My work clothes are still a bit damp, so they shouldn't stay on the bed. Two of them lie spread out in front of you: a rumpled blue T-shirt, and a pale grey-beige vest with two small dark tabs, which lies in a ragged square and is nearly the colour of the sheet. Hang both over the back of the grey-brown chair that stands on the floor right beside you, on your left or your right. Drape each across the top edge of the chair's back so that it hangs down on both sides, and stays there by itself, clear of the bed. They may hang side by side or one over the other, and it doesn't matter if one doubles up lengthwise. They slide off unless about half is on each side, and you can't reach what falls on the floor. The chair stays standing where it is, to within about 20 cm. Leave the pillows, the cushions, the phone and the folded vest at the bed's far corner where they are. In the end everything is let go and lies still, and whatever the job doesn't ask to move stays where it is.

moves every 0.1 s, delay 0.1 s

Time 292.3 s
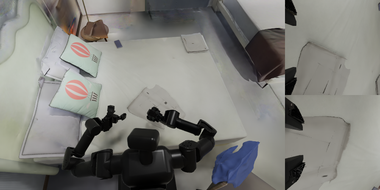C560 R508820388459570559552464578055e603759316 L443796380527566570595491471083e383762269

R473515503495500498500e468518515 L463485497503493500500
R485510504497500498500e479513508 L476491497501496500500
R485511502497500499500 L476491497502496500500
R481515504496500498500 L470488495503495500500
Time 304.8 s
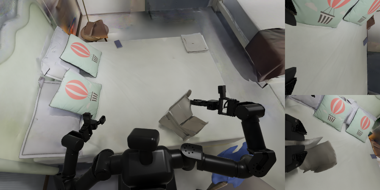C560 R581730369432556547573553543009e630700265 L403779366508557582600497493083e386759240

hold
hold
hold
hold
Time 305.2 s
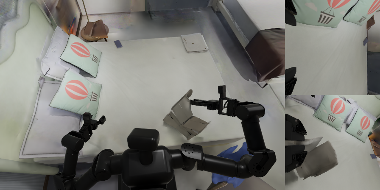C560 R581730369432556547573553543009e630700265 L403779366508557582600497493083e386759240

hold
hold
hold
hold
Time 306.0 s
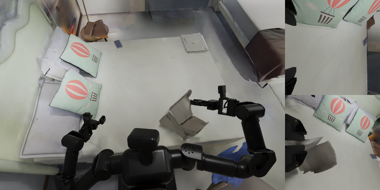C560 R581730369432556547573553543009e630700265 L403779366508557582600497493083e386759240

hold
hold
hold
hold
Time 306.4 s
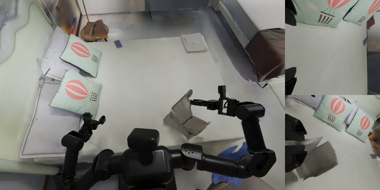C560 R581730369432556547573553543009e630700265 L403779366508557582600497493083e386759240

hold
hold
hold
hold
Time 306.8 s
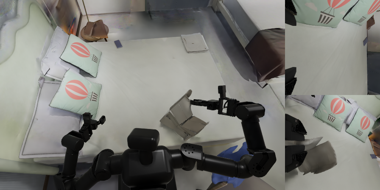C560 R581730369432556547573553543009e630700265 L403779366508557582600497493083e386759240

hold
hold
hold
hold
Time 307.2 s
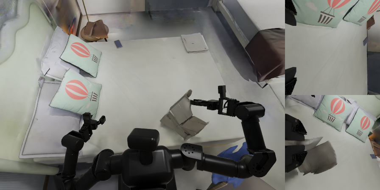C560 R581730369432556547573553543009e630700265 L403779366508557582600497493083e386759240

hold
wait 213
R486507499
R473513498499500502492
R470516495
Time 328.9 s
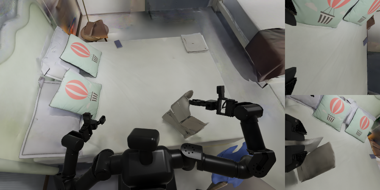C560 R575731369431555547572554543009e630700264 L403779366508557582600497493083e386759240

R470516496
R467515497499500501492
R470515497
R471516497
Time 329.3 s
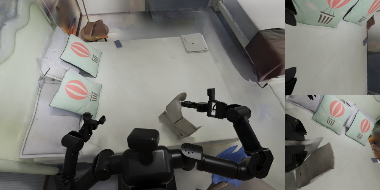C560 R561736368430554548572555543009e630700264 L403779366508557582600497493083e386759240

R468514498
R472513498
R472514500498499497492
R469514502499499495492e503500519
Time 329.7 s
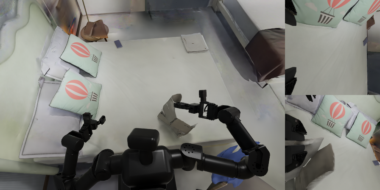C560 R551738368431554548572555542009e630700267 L403779366508557582600497493083e386759240

R474513500499499496492e502499516
R475514501498499496492
R471514505498500494492
R474514503498499495492
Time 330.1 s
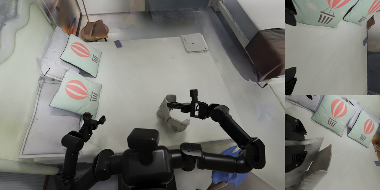C560 R538741370434558548575551542010e631704276 L403779366508557582600497493083e386759240

R475515504498499495492
R472516508498500495492
R473516506498499496492
R475516507498500495492
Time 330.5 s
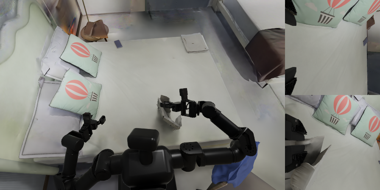C560 R527745372436562546577548543010e629714293 L403779366508557582600497493083e386759240

R474518510498501494492
R475518510499500495492
R474520511498501495492
R473520512498501495492e474531541
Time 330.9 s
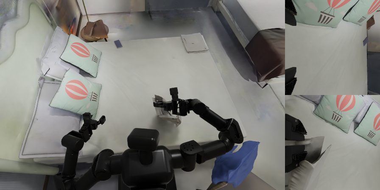C560 R516751377442566547581542541010e623727309 L403779366508557582600497493083e386759240

R474519510498500495492
R485513506498500497492
R488511506498501498492
R488511508499501497492
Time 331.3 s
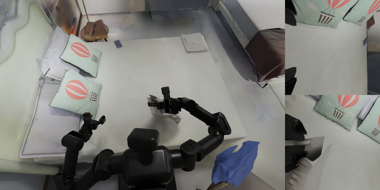C560 R507755380445569546583539540010e614734320 L403779366508557582600497493083e386759240

R487512505499500497492
R491510505
R493509504499501498492
R495508504498501498492
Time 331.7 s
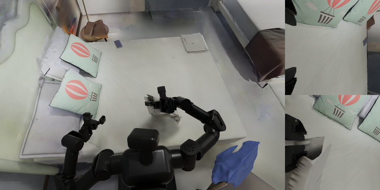C560 R502758382447571546584537539010e609737325 L403779366508557582600497493083e386759240

R495508502
R496508503499501498492
R495508502
R495508502
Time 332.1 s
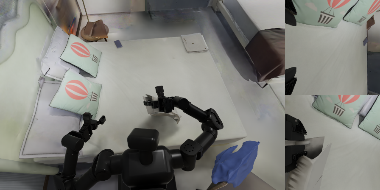C560 R500759383448572546585537538010e607738327 L403779366508557582600497493083e386759240

R498507501
R501505500
R501504500
R501504500
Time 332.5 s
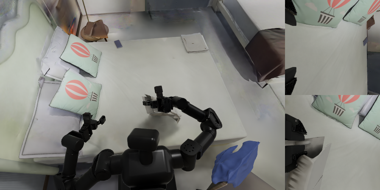C560 R499759383448572546585537538010e606738328 L403779366508557582600497493083e386759240

R501505499
R501505499
R501504499
R501503499
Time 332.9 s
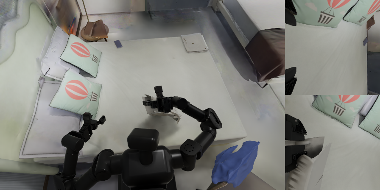C560 R500760383448572546585536538010e606738328 L403779366508557582600497493083e386759240

R500502500
hold
hold
hold
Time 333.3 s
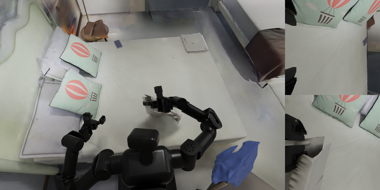C560 R500760383449572546585536538010e604739329 L403779366508557582600497493083e386759240

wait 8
R486500496501496499492
R471500493502491499492
R477499494501493499492
R479498497501495500492
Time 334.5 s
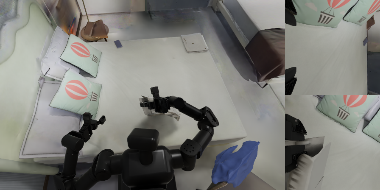C560 R492761380446573542582535545010e600739332 L403779366508557582600497493083e386759240

R471497496502493500492
R478498495502494500492
R479498496502494501492
R470497495502492501492
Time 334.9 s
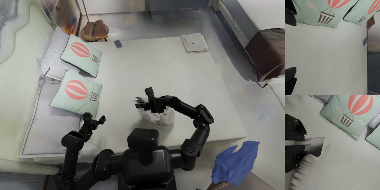C560 R483761378443572539578533553010e594740336 L403779366508557582600497493083e386759240

R478497495501495501492
R481495497502496501492
R478496497502495501492
R476496495502493501492
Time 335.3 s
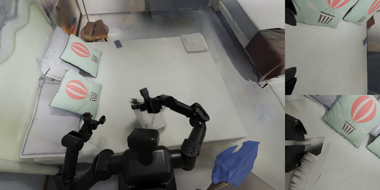C560 R473762375439571535573533560010e588740339 L403779366508557582600497493083e386759240

R487496499501497501492
R490495500501498501492
R488495499501497501492
R487495498502497501492
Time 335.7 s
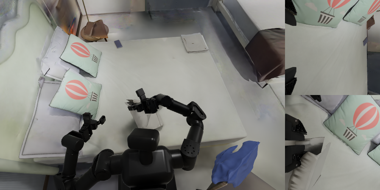C560 R468762374437571532570533564010e584740341 L403779366508557582600497493083e386759240

R490495499502498501492
R491495499501498501492
R492495499501498501492
R492496499501498501492
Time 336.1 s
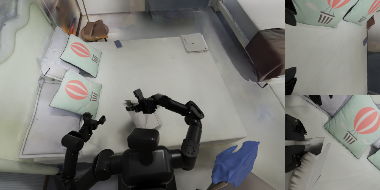C560 R465762373436571531568532566010e581740342 L403779366508557582600497493083e386759240

R492496499501498501492
R494495500
R497495501
R498495501
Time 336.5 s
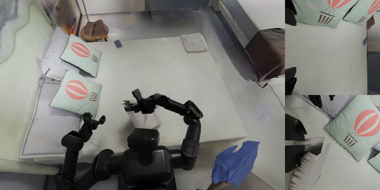C560 R463762372436571530567532567010e579740343 L403779366508557582600497493083e386759240

R499495501
R499495501
R499495501
R499496501
R499497501
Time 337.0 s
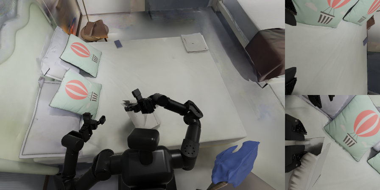C560 R463761373435570530567532567010e579740343 L403779366508557582600497493083e386759240

hold
hold
hold
hold
